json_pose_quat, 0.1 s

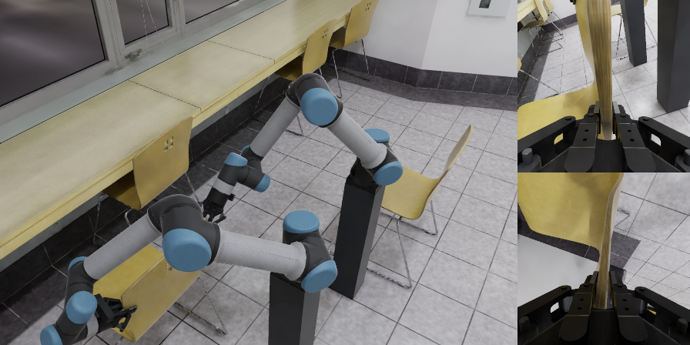R 384 356 37, 10 67 -73, -95 -17 -28, 12. L 395 728 -37, -5 -88 -48, -94 20 -27, 11. Camera -466 1230 1249, 44 -65 -62, -83 -56 0
{"right": {"position": [0.384, 0.356, 0.037], "rotation": [0.321, -0.743, 0.561, 0.175], "gripper": 0.012}, "left": {"position": [0.395, 0.728, -0.037], "rotation": [0.312, 0.485, -0.709, 0.405], "gripper": 0.011}}

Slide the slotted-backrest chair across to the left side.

{"right": {"position": [0.385, 0.333, 0.044], "rotation": [0.327, -0.746, 0.553, 0.174], "gripper": 0.000}, "left": {"position": [0.392, 0.704, -0.033], "rotation": [0.307, 0.488, -0.707, 0.410], "gripper": 0.000}}
